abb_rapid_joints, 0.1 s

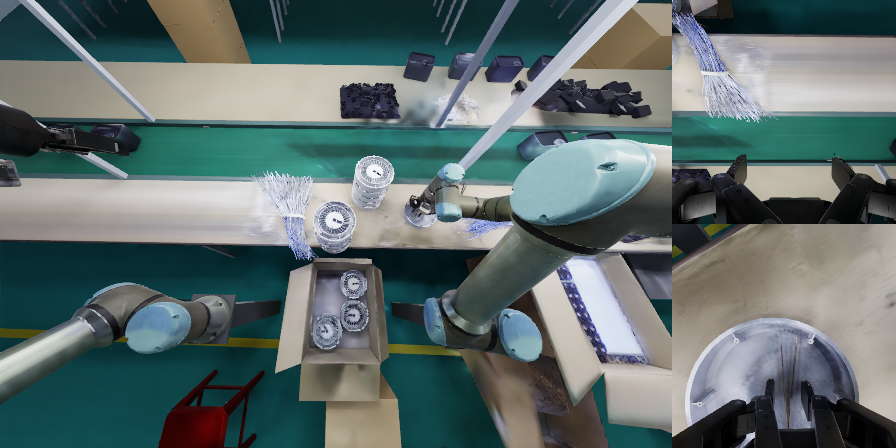R joints 82 -60 126 -156 -91 24, 481 -393 19, -1 0 -100, 52 85 -1, 31. L joints 73 -126 111 -104 -83 -14, 377 520 534, 48 0 -88, 0 100 0, 88. Camera 83 4 869, 36 0 -93, 2 -100 0
T_ROB_R: MoveAbsJ [82.3,-60.0,125.9,-155.8,-90.7,24.2], vmax, fine, tool0;
T_ROB_R: g_MoveTo 30.7;
T_ROB_L: MoveAbsJ [73.0,-126.4,111.3,-103.6,-82.7,-14.3], vmax, fine, tool0;
T_ROB_L: g_MoveTo 87.6;

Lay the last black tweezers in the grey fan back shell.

T_ROB_R: MoveAbsJ [82.3,-60.5,125.8,-155.5,-90.7,24.2], vmax, fine, tool0;
T_ROB_R: g_MoveTo 30.3;
